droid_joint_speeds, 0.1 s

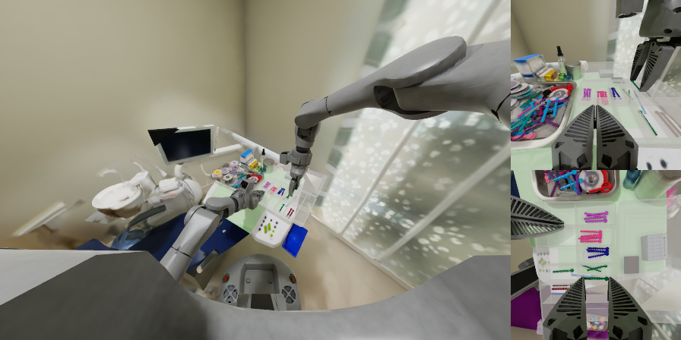R joints 22 -17 -135 -68 89 -57 29, 319 -170 58, 0 0 -100, 81 -59 0, 54. L joints 92 14 17 -116 -3 41 -18, 323 -8 34, 72 -52 -47, -58 -81 1, 2. Base. Camera -222 25 586, 81 1 -59, 1 -100 0

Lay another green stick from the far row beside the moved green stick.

[0.04, -0.03, 0.11, -0.17, 0.15, -0.10, -0.31, 0.59, 0.00, 0.00, 0.00, 0.00, 0.00, 0.00, 0.00, 1.00, 0.000, 0.000, 0.00]
